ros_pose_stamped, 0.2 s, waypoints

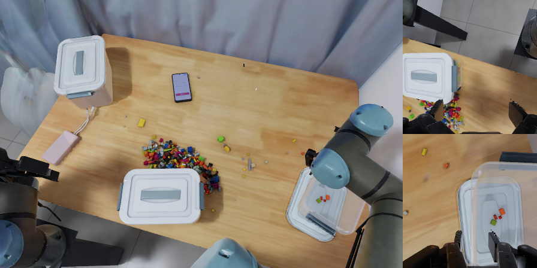R 443 -473 158, -3 -8 -100, -34 -94 8, 39. L 175 260 303, 11 -38 -92, -26 88 -39, 88. Camera 100 -175 897, 46 13 -88, 27 -96 0
right_pose: {position: {x: 0.4426, y: -0.4732, z: 0.1583}, orientation: {x: 0.984, y: -0.174, z: -0.009, w: 0.041}}
right_gripper: {position: 0.0386}
left_pose: {position: {x: 0.1754, y: 0.2600, z: 0.3031}, orientation: {x: -0.140, y: 0.970, z: -0.200, w: 0.027}}
left_gripper: {position: 0.0876}

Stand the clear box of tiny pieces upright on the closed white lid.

right_pose: {position: {x: 0.4416, y: -0.4750, z: 0.1380}, orientation: {x: 0.983, y: -0.178, z: -0.009, w: 0.041}}
right_gripper: {position: 0.0326}
left_pose: {position: {x: 0.1754, y: 0.2600, z: 0.3031}, orientation: {x: -0.140, y: 0.969, z: -0.200, w: 0.027}}
